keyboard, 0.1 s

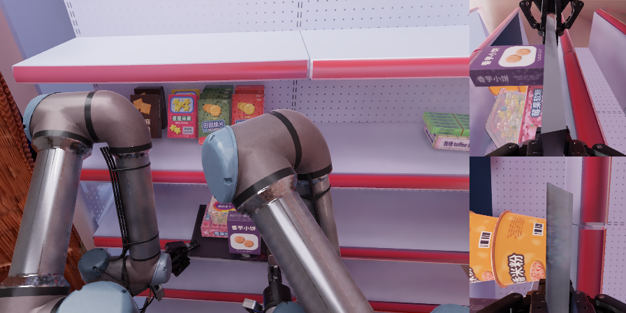R 72 751 601, -2 -2 100, 0 100 2, 23. L -159 751 643, 83 -2 55, 0 100 3, 23. Camera 790, -3 55 84, 100 5 0

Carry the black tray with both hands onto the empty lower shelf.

R> w4 q1 x23 L> w3 x23
